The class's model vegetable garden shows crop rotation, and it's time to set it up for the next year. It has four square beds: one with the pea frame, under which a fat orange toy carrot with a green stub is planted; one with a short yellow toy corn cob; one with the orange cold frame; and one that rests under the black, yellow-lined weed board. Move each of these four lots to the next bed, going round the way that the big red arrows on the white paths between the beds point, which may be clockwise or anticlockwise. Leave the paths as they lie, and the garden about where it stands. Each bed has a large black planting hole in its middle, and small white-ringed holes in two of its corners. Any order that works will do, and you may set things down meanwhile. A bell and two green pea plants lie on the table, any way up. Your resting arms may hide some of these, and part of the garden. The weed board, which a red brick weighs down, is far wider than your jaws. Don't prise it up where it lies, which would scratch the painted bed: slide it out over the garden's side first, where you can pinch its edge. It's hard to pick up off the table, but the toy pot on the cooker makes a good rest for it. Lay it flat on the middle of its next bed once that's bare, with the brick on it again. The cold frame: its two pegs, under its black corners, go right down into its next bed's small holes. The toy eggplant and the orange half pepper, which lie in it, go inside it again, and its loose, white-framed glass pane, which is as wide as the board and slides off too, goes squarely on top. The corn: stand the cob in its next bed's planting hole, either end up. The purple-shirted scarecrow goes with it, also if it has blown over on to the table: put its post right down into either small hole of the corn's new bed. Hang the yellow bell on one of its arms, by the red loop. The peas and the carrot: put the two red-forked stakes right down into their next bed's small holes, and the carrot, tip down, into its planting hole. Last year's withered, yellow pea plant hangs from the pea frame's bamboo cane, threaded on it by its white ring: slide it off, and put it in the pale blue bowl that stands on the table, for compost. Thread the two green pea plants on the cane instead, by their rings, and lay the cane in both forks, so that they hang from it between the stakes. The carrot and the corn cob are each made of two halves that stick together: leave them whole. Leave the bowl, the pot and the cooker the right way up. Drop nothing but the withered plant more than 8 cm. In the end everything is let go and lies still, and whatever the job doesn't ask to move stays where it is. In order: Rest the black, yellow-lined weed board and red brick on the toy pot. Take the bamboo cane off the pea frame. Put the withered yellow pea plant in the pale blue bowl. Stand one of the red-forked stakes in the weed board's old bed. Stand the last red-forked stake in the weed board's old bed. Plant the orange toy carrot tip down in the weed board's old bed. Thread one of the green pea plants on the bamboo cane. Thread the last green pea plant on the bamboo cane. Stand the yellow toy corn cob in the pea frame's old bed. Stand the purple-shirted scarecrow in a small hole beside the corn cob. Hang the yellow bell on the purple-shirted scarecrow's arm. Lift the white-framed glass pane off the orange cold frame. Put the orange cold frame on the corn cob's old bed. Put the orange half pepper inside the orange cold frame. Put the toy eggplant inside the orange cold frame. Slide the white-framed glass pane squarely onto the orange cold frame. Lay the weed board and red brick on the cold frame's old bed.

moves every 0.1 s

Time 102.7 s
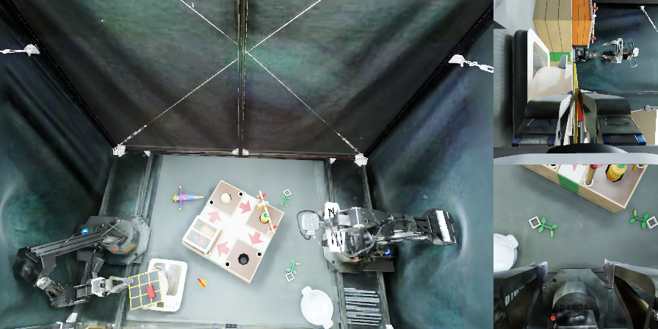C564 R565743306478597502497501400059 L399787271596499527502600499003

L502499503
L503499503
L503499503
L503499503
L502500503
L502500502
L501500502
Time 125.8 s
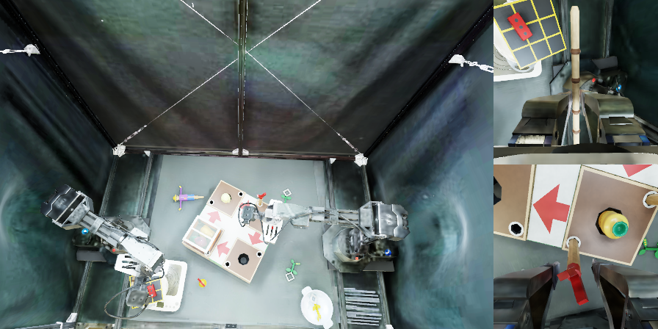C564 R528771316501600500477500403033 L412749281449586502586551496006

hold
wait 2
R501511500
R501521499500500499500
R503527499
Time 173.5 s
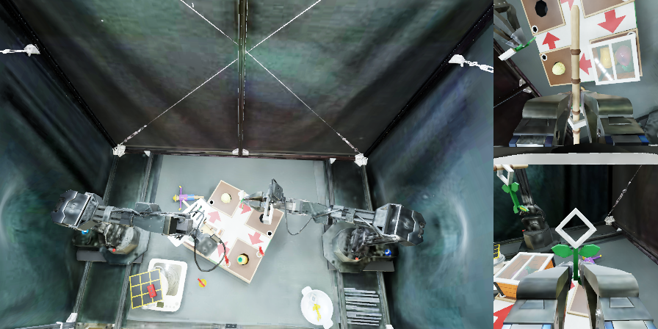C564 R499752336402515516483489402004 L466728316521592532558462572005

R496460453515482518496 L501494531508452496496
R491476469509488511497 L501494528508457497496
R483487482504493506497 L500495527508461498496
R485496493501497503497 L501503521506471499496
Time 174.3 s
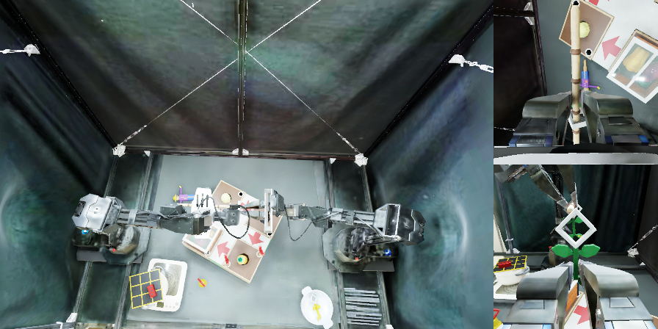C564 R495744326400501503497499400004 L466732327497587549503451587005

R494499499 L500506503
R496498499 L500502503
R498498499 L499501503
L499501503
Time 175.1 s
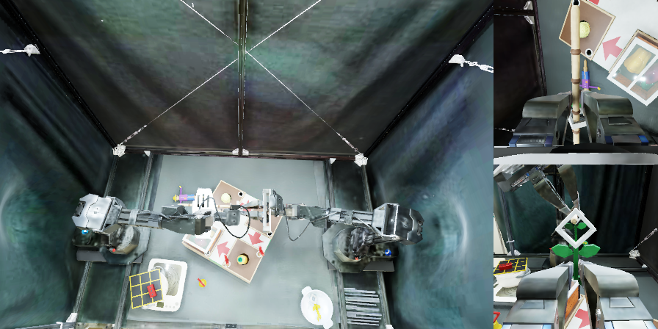C564 R494743326400500502498499400004 L466733328497587549503451587005

hold
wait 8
R493501499
R486501497
R481500498
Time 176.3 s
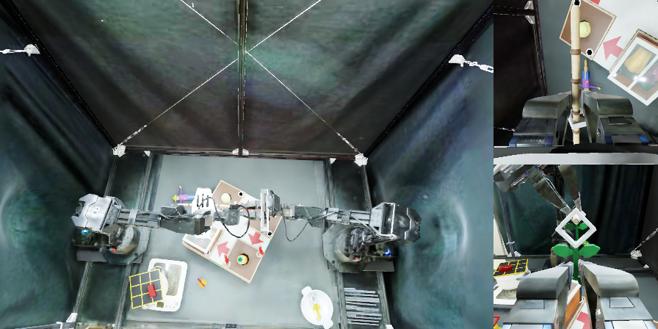C564 R491743325400500502498498400004 L466733328497587550502450587005

R481500499
R481500501
R481500500
R481499501
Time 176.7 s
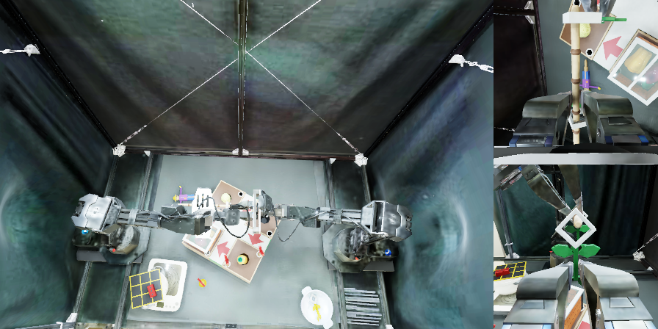C564 R484743325400500502498498400004 L466733328497587550502450587005

R481500500
R481500501
R482501500
R484502502
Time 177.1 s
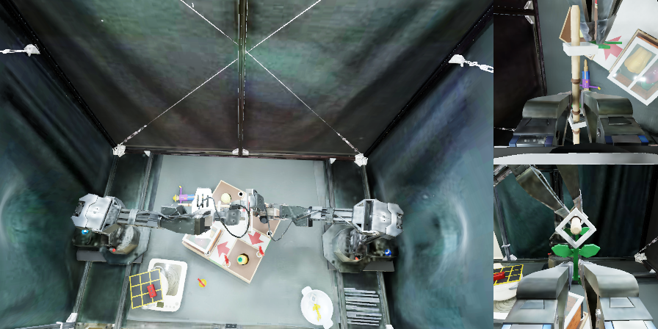C564 R478744326400500502498498400004 L466733328497587550502451587005

R486503502501501500497
R491503502
R496501502
R499501501
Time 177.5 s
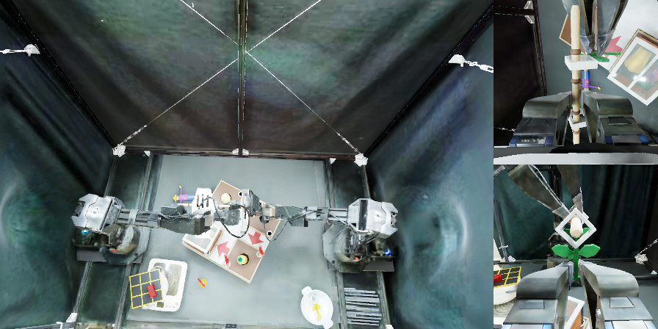C564 R475744326400500503497497400004 L466733328497587550502451587005

hold
R501502502
R501502502
hold
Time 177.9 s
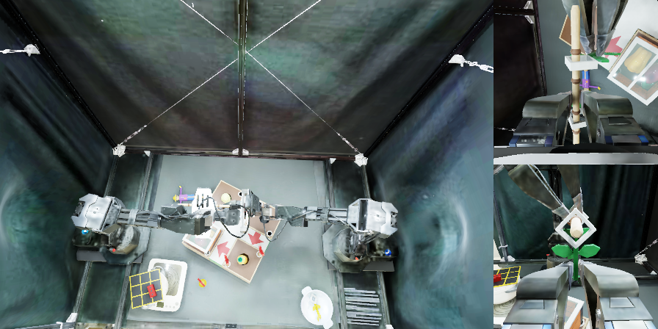C564 R475744326400500503497498400004 L466733328497587550502451587005

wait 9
R500500500500500500514
R500501500500500500514
R500501499500500500511
hold
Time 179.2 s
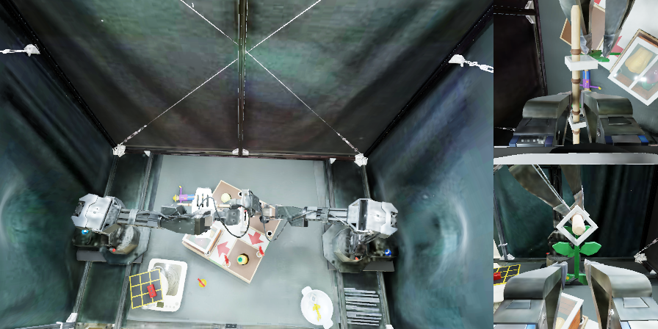C564 R475745326400501503497499400017 L466733328497587550502450587005

R510499500 L500501499
R519499499
R525497503501504493500
R526496507502507486500
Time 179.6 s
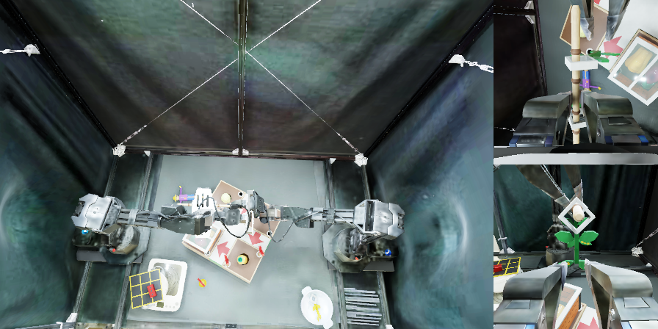C564 R481746326400507506494500400017 L466733328497587550502450587005

R529500507501510478500
R531503504501511473500
R540503496500509470500 L500491500
R546501491498507469500 L500483499
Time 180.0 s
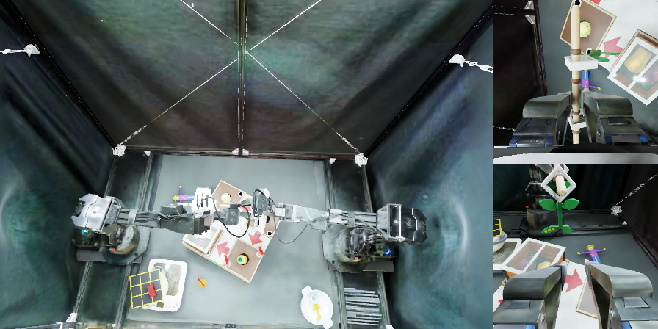C564 R494749328411541519482505402017 L465731328497587549501451587005

R556497485496505470500 L505482498493498499496
R563497480495503469500 L511488497485496499496
R568494476495500471500 L521502495473493498496
R571494474495498472500 L528513493463491496496
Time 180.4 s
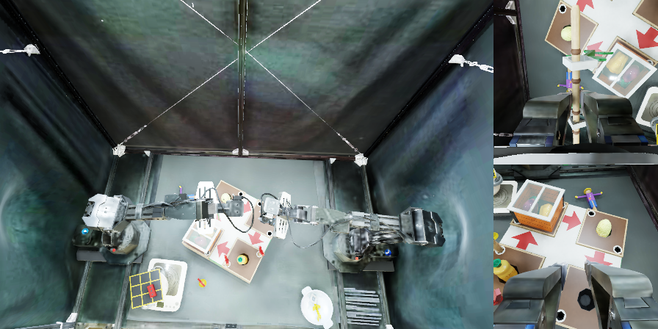C564 R514750323430569519480507402017 L468728326497594534497466594005

R571493473494496474500 L539520477459489494496
R572492473494495475500 L547523461457488493496
R571491474495494476500 L550521445462492494496
R569489475495493478500 L550520438467494494496
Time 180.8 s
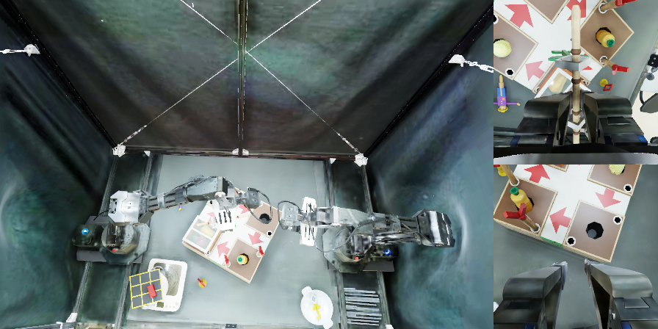C564 R544747313458590510487505401017 L484736312503598481479519596005

R561489479496493481500 L546517439472496494496
R553490483496493483500 L543515441474497494496
R539491487497494488500 L534521452480498494496
R529493490498495491500 L527528462485499495497
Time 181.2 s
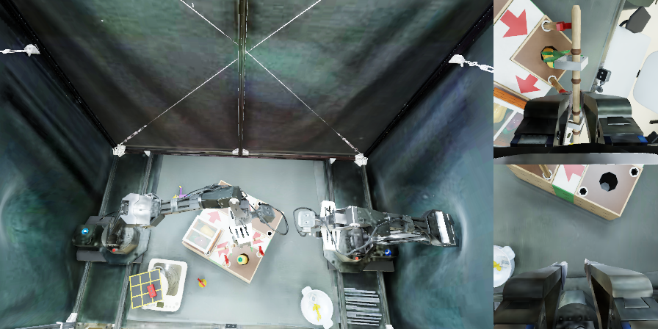C564 R562744308475597503494502400017 L498744294511589455475546585004

R515496494499497495500 L515534478491499498497
R504497497500498497500 L507536488496501499497
R499498498 L502530494
R497498498 L500522495499502499497
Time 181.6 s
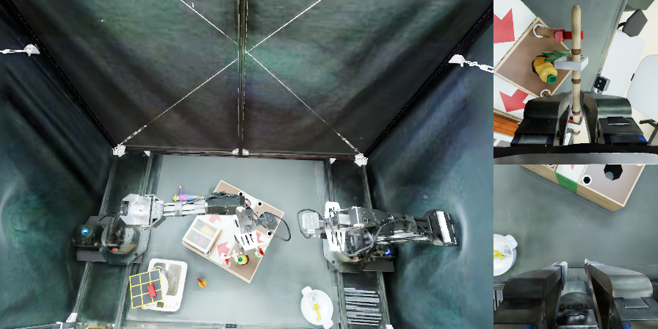C564 R566744307478597502496501400017 L501757291510587451472550582004

R497498499 L498509495
R497498499 L498500495
R497499499 L498494495499502498497
L498494495499503498497
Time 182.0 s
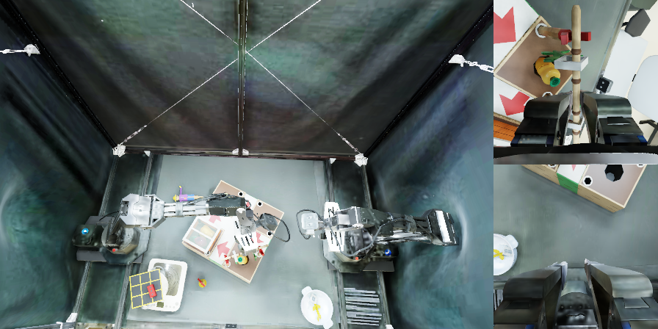C564 R565743306478598502497501400017 L501760291510587451472549582004

L498494495499502498497
L499494496499502498497
L499494496499502498497
L499497497
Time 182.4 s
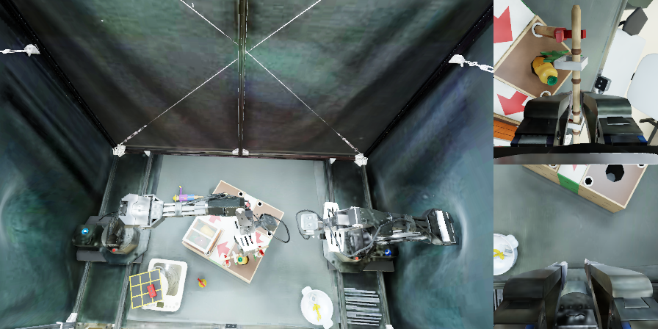C564 R565743306478598502497501400017 L501759290510586450474551582004

L499498498
hold
hold
hold
L500506500
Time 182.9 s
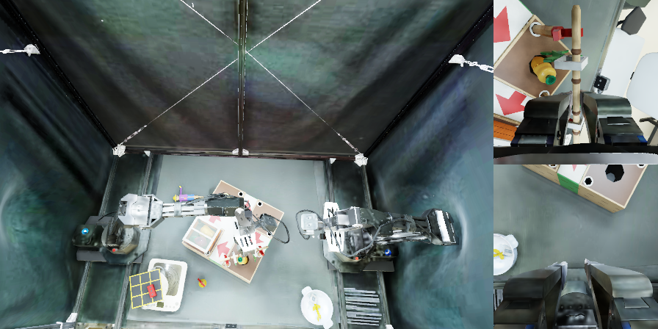C564 R565743306478598502497501400017 L501759290511586450475551582004

L500511498501500498497
L500516499
L500517499
L501515501
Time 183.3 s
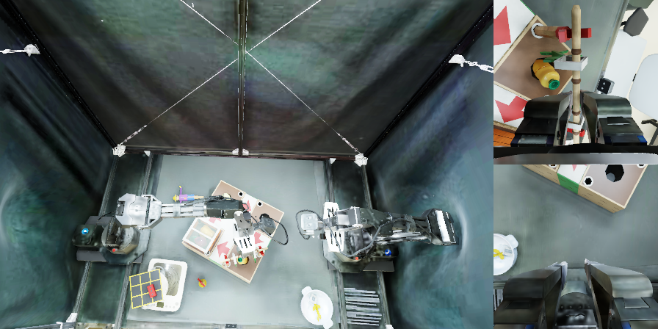C564 R565743306478598502497501400017 L501764289512586450475551582004

L502514501500499500497
L501509500
L501505500
L500503501
